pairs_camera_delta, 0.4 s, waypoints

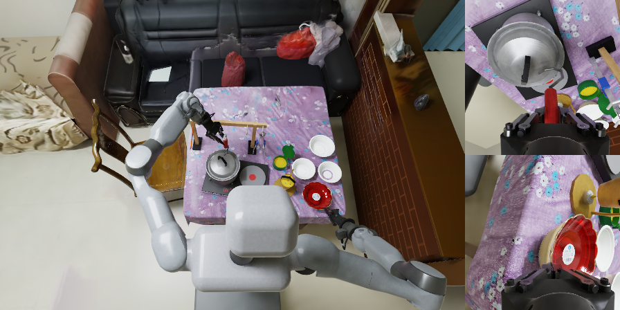R 499 290 1422, -23 -25 94, -26 -91 -31, 2. L -40 -64 1329, 53 59 60, 51 -79 33, 22. Camera 1463, 0 -46 -89

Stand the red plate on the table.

R: position x=+0 y=-7 z=-13 rotation rx=+0.1 ry=-0.2 rz=+0.0 grip=-2 | L: position x=+0 y=+0 z=+0 grip=-22
